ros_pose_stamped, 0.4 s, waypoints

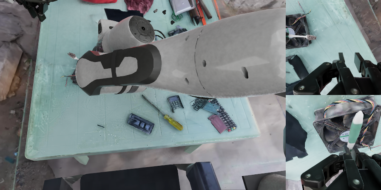R 508 112 78, 31 47 -83, -78 63 6, 11. L 627 260 200, -1 0 -100, 55 84 0, 28. Camera 80 14 704, 42 -11 -90, -12 -99 7
right_pose: {position: {x: 0.5077, y: 0.1123, z: 0.0779}, orientation: {x: -0.403, y: 0.867, z: 0.154, w: 0.251}}
right_gripper: {position: 0.0110}
left_pose: {position: {x: 0.6269, y: 0.2598, z: 0.1999}, orientation: {x: -0.285, y: -0.958, z: 0.001, w: 0.003}}
left_gripper: {position: 0.0282}

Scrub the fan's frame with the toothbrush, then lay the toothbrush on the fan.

right_pose: {position: {x: 0.5129, y: 0.1112, z: 0.0570}, orientation: {x: -0.423, y: 0.851, z: 0.136, w: 0.279}}
right_gripper: {position: 0.0000}
left_pose: {position: {x: 0.6261, y: 0.2613, z: 0.2001}, orientation: {x: -0.285, y: -0.958, z: 0.000, w: 0.001}}
left_gripper: {position: 0.0280}
